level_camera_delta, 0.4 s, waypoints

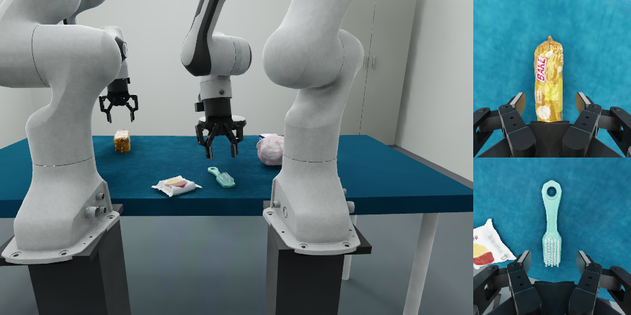R -41 263 867, 9 97 -22, 92 0 39, 62. L -446 227 1212, 1 100 0, 96 -1 28, 70. Camera 339, 0 30 95, 100 0 0

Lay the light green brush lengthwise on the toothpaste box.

R502549492500500500500 L500500500500500500499
